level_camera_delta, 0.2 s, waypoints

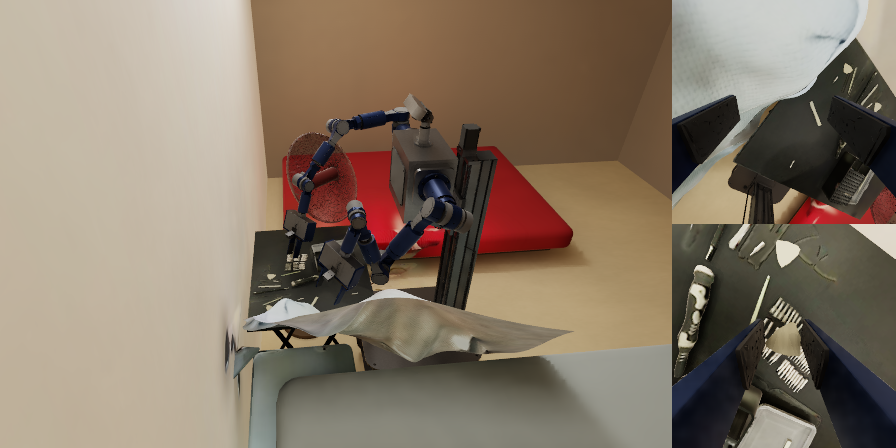R -184 1214 1551, -23 93 -27, -65 6 75, 34. L -26 1088 1174, -31 95 -2, -67 -20 72, 86. Camera 1277, 0 56 83, 100 0 0

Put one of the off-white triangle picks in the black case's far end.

R557489501508501493497 L502502500
